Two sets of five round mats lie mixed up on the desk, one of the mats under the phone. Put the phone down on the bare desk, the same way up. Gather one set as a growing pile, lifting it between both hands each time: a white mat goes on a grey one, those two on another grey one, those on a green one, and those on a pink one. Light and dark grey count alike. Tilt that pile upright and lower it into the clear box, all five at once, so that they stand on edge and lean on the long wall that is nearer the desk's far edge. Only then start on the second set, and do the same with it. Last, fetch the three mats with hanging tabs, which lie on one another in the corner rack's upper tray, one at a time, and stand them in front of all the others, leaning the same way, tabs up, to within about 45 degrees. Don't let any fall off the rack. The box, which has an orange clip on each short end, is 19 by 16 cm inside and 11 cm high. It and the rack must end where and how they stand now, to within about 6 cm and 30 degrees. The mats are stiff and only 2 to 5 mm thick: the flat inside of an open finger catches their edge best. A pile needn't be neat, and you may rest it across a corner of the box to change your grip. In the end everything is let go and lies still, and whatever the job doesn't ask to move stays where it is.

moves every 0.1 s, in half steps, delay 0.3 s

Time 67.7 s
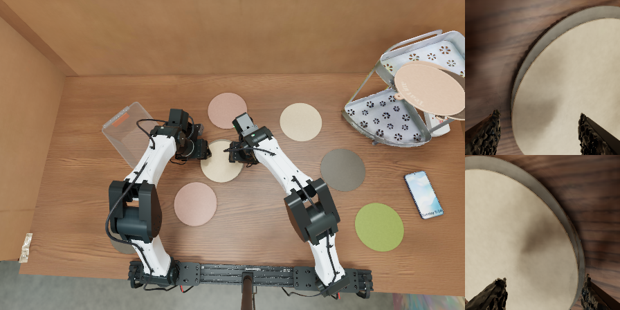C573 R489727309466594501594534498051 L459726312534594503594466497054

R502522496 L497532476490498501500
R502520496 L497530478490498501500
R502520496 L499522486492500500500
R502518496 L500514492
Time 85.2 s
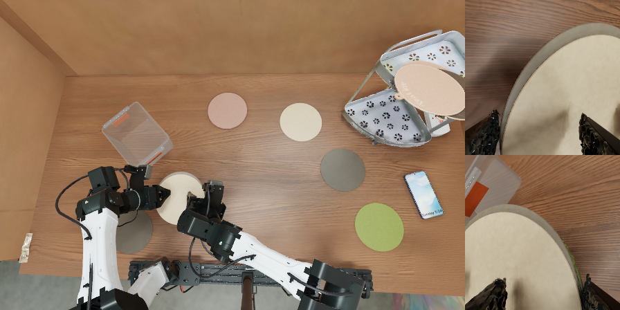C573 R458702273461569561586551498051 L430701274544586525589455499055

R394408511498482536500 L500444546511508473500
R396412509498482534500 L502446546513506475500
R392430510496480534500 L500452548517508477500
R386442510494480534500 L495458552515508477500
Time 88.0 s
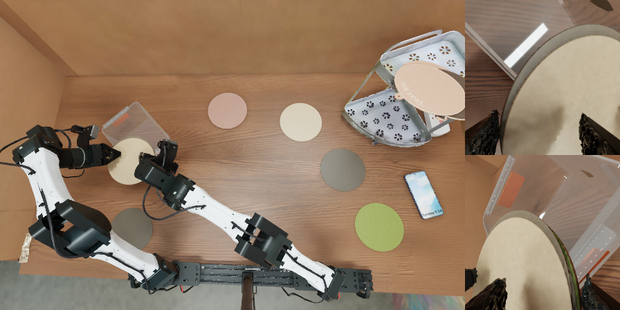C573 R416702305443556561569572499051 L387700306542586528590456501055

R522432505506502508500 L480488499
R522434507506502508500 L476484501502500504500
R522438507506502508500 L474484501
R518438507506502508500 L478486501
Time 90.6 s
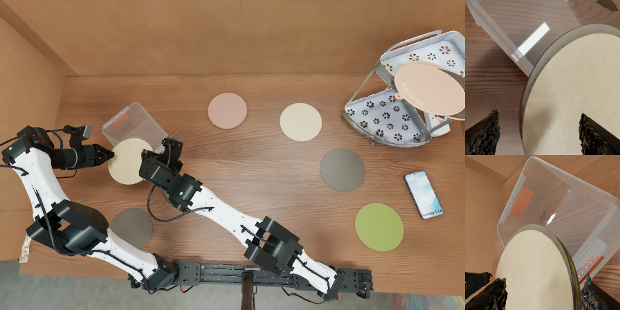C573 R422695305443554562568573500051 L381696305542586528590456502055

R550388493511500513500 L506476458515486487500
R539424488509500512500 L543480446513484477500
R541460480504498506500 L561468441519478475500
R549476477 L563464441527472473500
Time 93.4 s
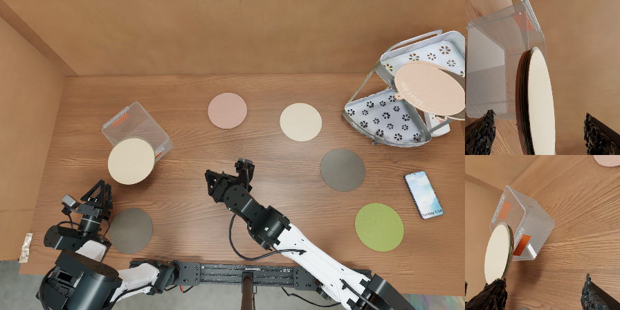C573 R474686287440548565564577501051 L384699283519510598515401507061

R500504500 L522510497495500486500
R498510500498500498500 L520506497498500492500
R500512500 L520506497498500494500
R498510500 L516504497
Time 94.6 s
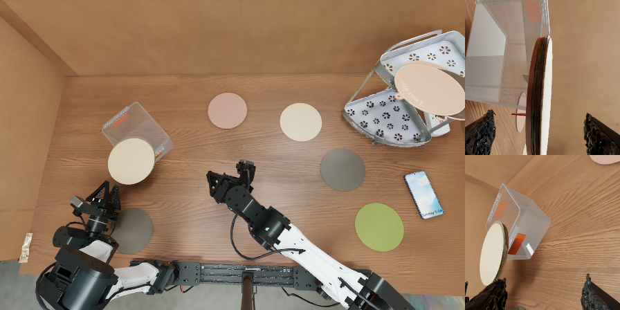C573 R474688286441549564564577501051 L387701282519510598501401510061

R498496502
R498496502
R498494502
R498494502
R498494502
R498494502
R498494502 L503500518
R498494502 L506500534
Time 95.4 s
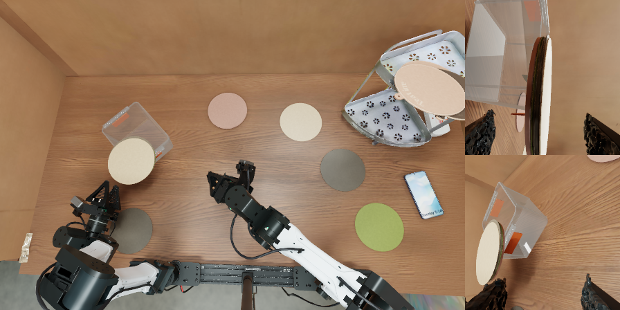C573 R474689286441550564565576501051 L388701283519510598502401510061

R498494502 L506506532
R498494502 L499516528495496488500
R500496500 L493516526495496488500
L493516528495496490500
L491512526496496492500
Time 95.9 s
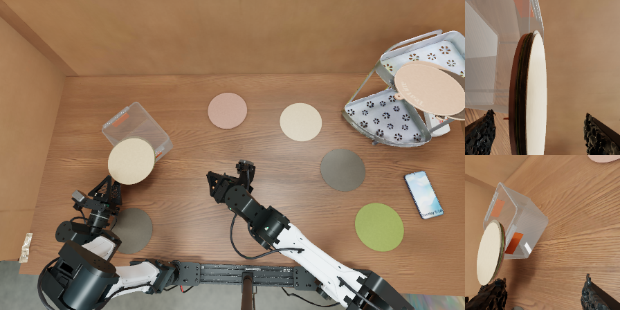C573 R474688287441549564564576501051 L390699287521509597506400508061

L487508521496496494500
L485506521498496496500
L483504523
L485504525
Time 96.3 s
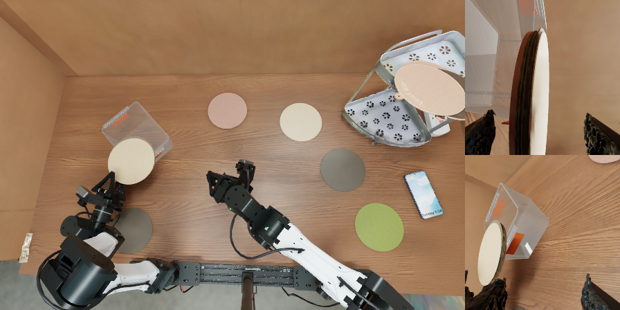C573 R474688287441549564564577501051 L391701290521510597503401510062

L483502523
L483502519
L481500515500496498493
L481500513500496500493
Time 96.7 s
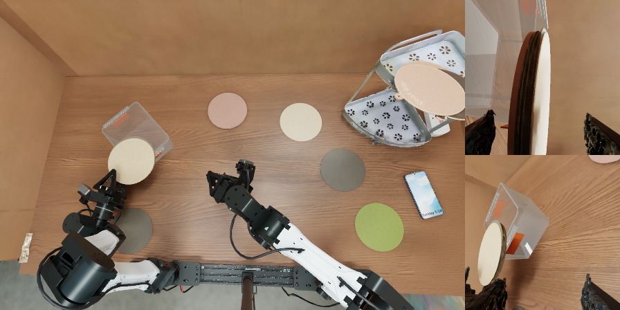C573 R474688287441549564564577501051 L392701292521510597502401510062

L483502511500498500486
L483502511500498500486
L483502511500498500486
L488502509500498500486
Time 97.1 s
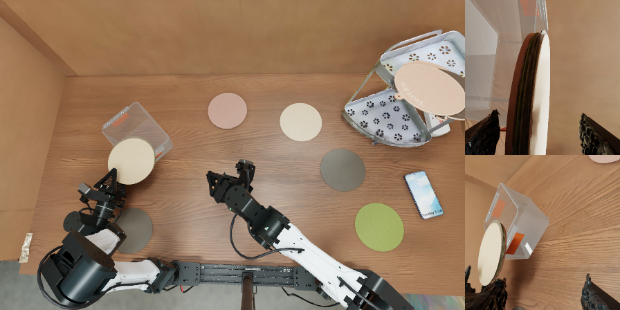C573 R474688287441549564564577501051 L392701293520510597502401510047

L492500504500500500486
L496498502500500500486
L496496502500500500486
L498498502500500500487
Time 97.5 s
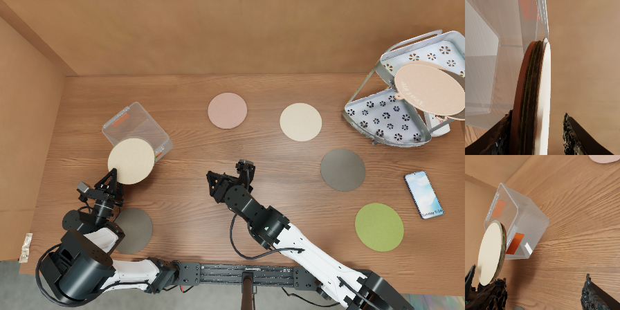C573 R474688287441549564564577501051 L390702294520511597501401511028

L498496500500500500490
L500498500500500500491
L500498500500500502491
L500498500500500502495
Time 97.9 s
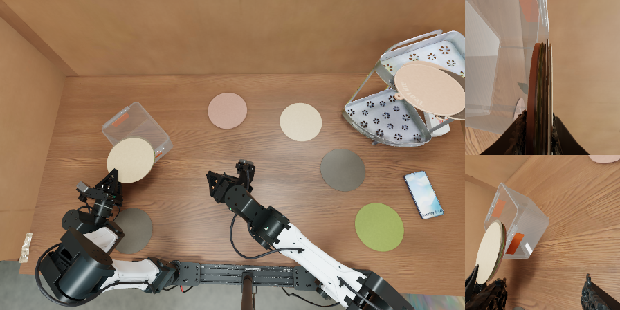C573 R474688287441549564564577501051 L390702294520511597501401511015

L500498500502500502495
L500498500502500502495
hold
hold
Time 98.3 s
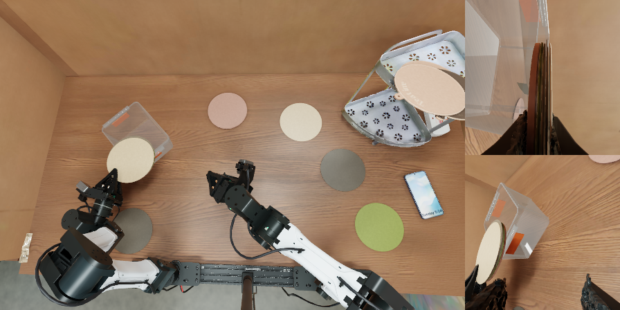C573 R474688287441549564564577501051 L390701294520511597501401511015

hold
hold
hold
L502504498
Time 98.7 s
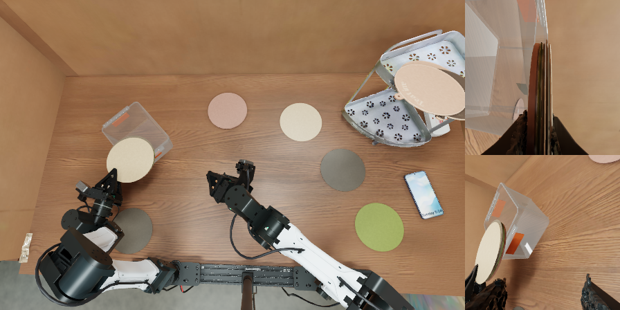C573 R474688287441549564564577501051 L390701294520510598502401510015

L502504498
L502504498
hold
L500478500
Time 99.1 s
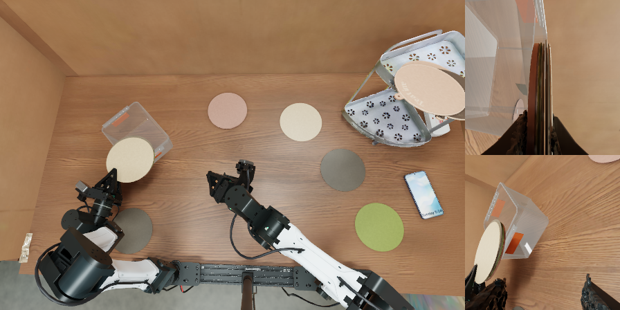C573 R474688287441549564564576501051 L390701294519510598502400510015

L498452500500500502490
L496408504505500510490
L492370506511502517490
L495366512514498539490
L501384512511494552490
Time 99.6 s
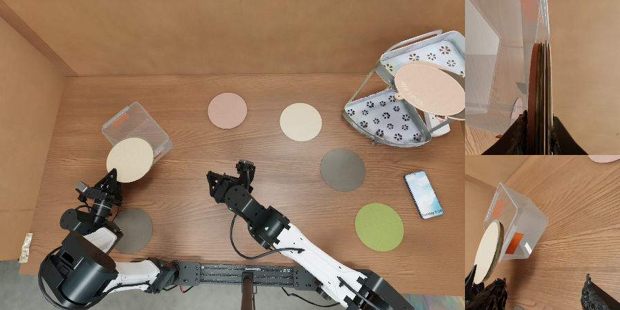C573 R474688286441549564564577501051 L390697294519514597495401515015

L511412515503488558490
L509418520501486562490
L505410526503484568490
L502404530506482570490
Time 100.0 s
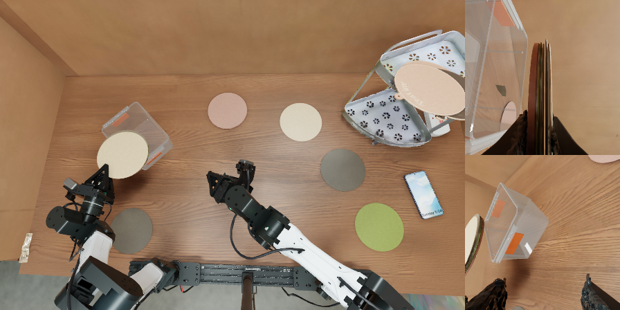C573 R474688286441549564564577501051 L391686295514517598507402516015

L504406534506480570490
L504408536503480568490
L502408538503478566490
L500406538503476566490
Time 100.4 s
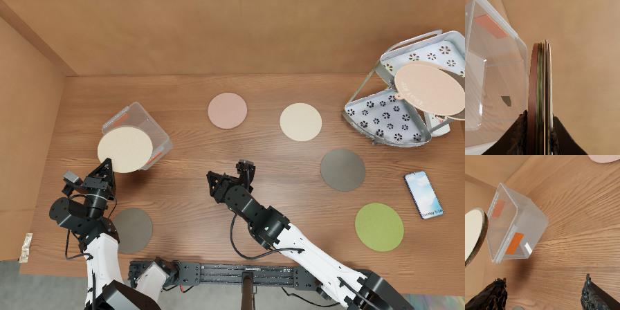C573 R474688286441549564564577501051 L396679300502524597535409522015

L500418544501474564490
L498432548497474562490
L496430548499474560490
L494428546501472560490
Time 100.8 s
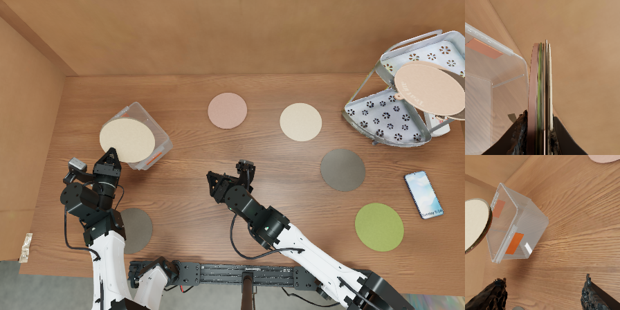C573 R474688286441549564564577501051 L400674306491528595554421529014

L494428544501472560490
L498426542503472560490
L498426540505472560490
L500430536503472560490
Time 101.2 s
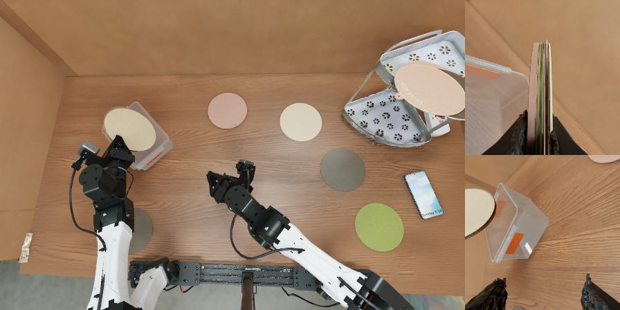C573 R474688286441549564564577501051 L405672314477529593571440537014

L500438532501470558490
L499440528501470558490
L499448522499472556490
L499454516497472556490
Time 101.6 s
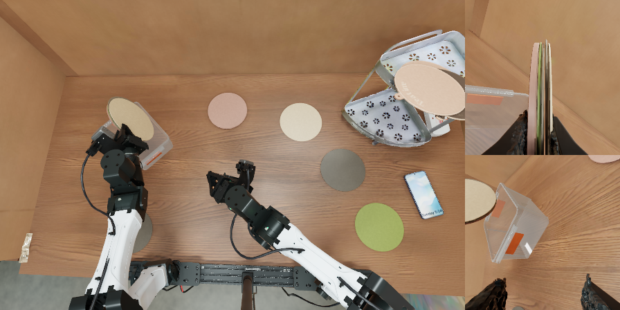C573 R474688286441549564564577501051 L409669322462523590581462544014

L499480510493474552490
L498506506488476549490
L496534508478482531490
L495560512465486516490
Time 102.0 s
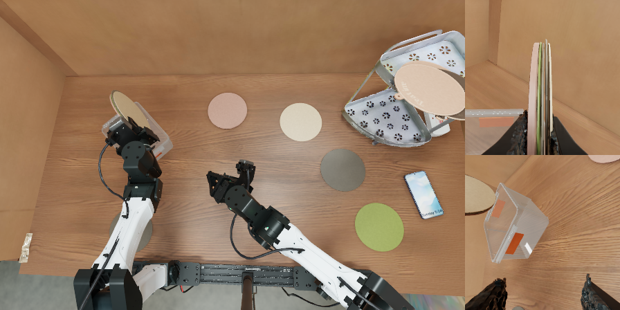C573 R474688286441549564564577501051 L411669326449514585584486552014

L495552514468490506490
L501532524480492503490
L506516532490494501490
L508520534490494501490
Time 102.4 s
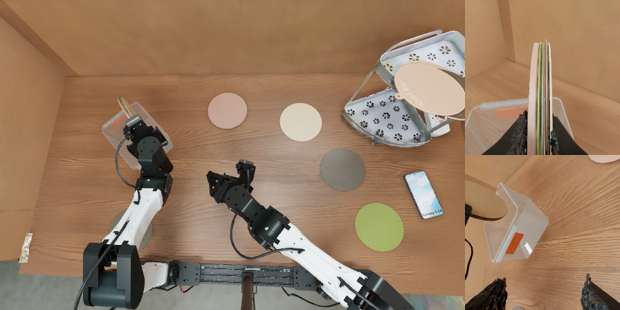C573 R474688286441549564564577501051 L412685327443527577581510557014

L503510524494494500490
L501504520496492500490
L499496520500492500490
L499486520504492500490
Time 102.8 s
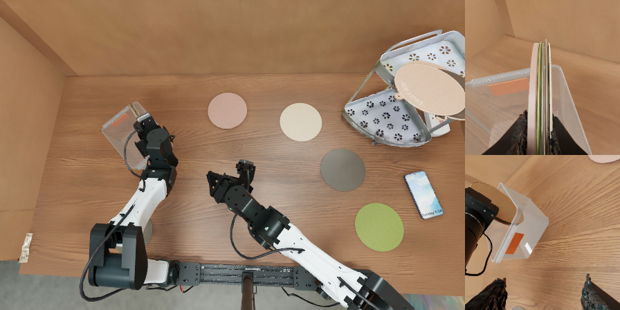C573 R474688286441549564564577501051 L413695330443536573581517555014

L499490514502492500490
L498488508504492500490
L498488508504492500490
L496486508506492502490
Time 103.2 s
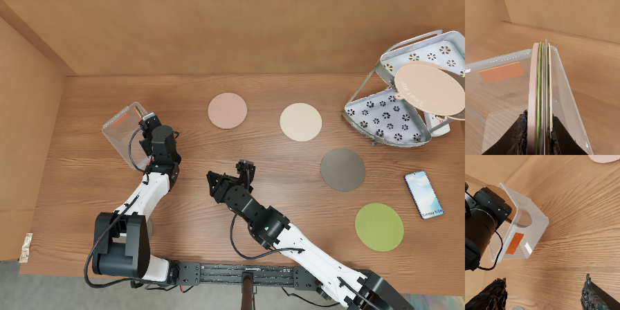C573 R474688286441549564564577501051 L414700331442541571581520555014

L496484508506494502490
L499490510504494500490
L499494512502494500490
L501496512502494500490
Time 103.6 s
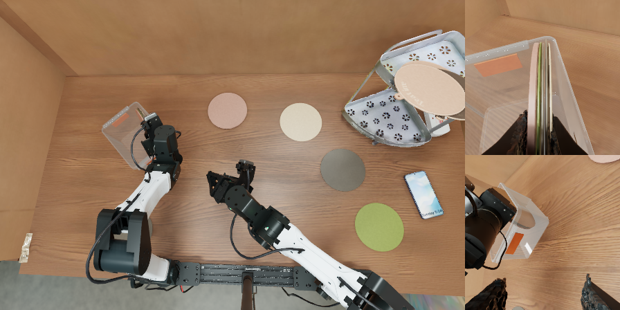C573 R474688286441549564564577501051 L414701331442541570581520556014

L503498512
L503500510500496498490
L503500510
L502500508
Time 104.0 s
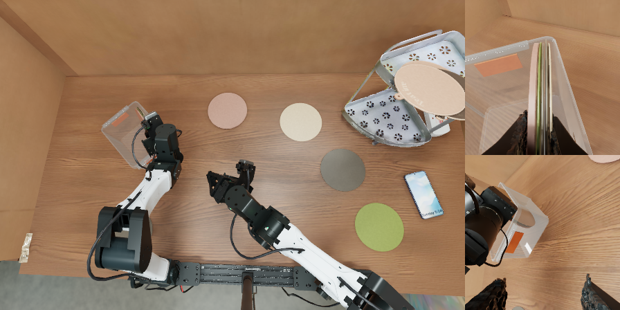C573 R474688286441549564564577501051 L414701332440541569580520557014

L502500506
L502500506
L502500506
L502500504
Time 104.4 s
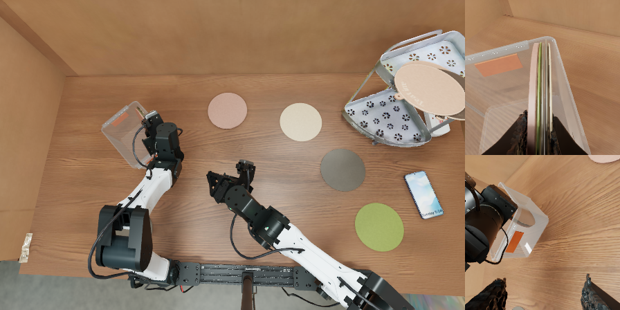C573 R474688286441549564564577501051 L414701332440541569579521557014

L502500504
L504500502
L504500502
hold
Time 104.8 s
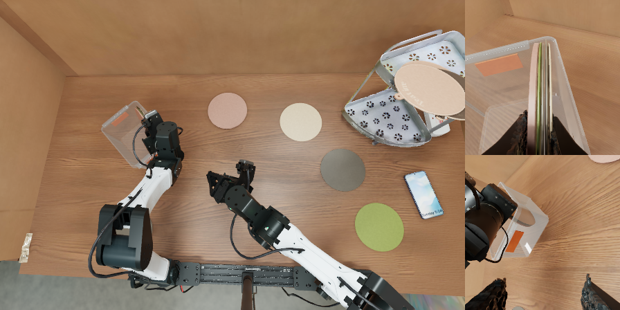C573 R474688286441549564564577501051 L414701333439541568579520558014

L504500502
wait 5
L502500502500502500514
L502500500500500500514
L500500500500500500511
L492498498
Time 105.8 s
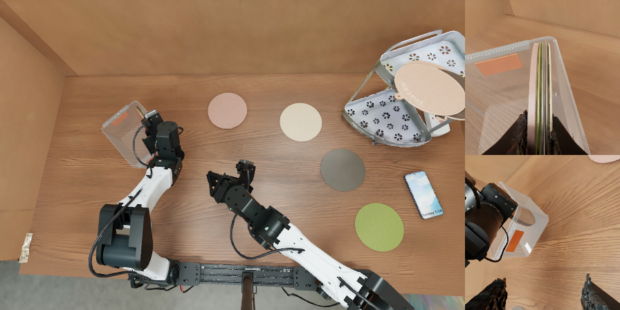C573 R474688286441549564564577501051 L415701333440541568579519558022

L490498497
L490498497
L497480490502498502500
L503462484
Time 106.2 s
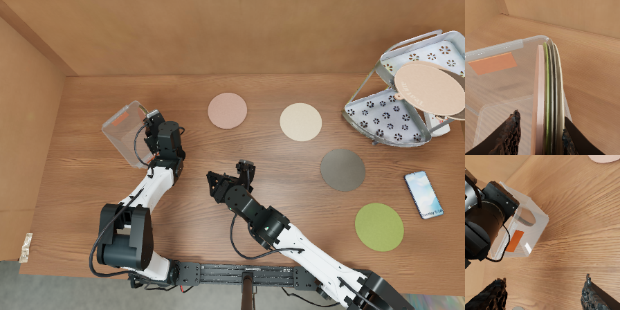C573 R474688286441549564564577501051 L416702333441543569580519557027

L514444463504498502500
L523422447510498501500
R500498500 L531414434512496499500
R500498500 L515450441506494502500
R480486501506494500500 L500478430502490496500
R462474500510488499500 L489498410495488490500
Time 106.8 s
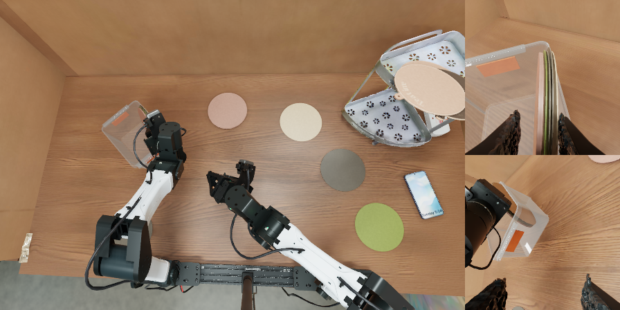C573 R474688286441549564564577501051 L421690328442541571581517556027

R456468500512486499500 L491496412497488488500
R438478497516478497500 L484496419503486482500
R421502486518472491500 L476516415499484476500
R415522480517468485500 L469536411495484472500
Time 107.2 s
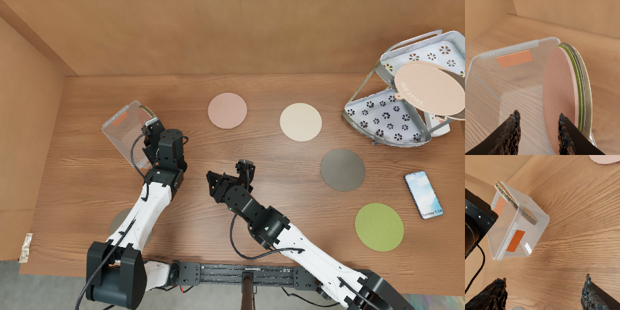C573 R472685287439546565564577505051 L420688318441545567579515559027

R415530476517466483500 L468538414496482468500
R413524478519466485500 L468542414498482466500
R413522478519466487500 L472544415498484466500
R413524476521466485500 L474546413496484466500
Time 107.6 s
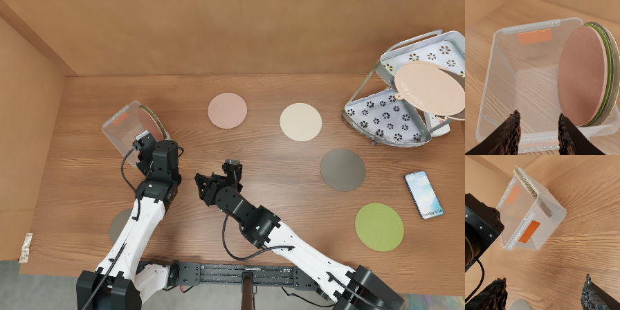C573 R463687285433545559566573518051 L417690307442554561576510564027

R413526476521466485500 L473548411494486466500
R415528476521466485500 L476548415494486466500
R415530476519466485500 L478552415494486466500
R415532474519464485500 L482554415492488464500
